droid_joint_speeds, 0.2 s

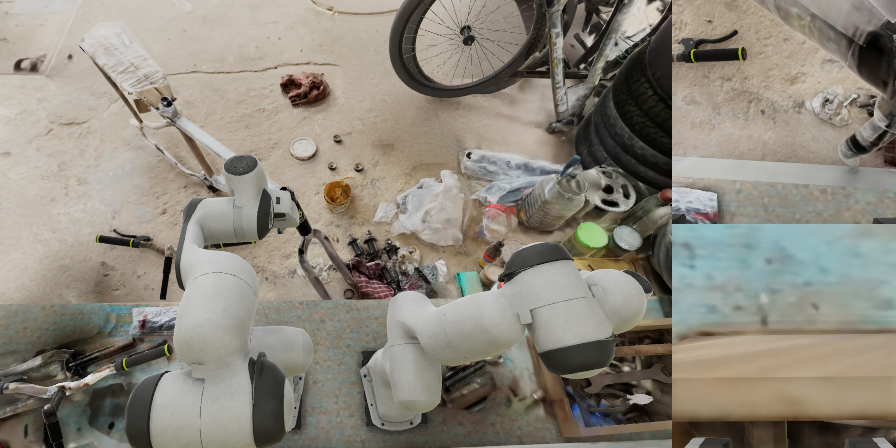R joints -93 20 11 -128 -27 144 -15, 71 -704 264, -20 -1 -98, 3 -100 0, 46. L joints 1 -38 1 -160 -1 120 45, 324 181 453, -2 -2 -100, 4 -100 2, 78. Camera -175 16 1390, 48 -3 -88, -3 -100 2

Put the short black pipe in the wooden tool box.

[0.13, -0.34, 0.16, -0.07, 0.24, -0.28, 0.05, 0.42, 0.00, 0.00, 0.00, 0.00, 0.00, 0.00, 0.00, 0.00]
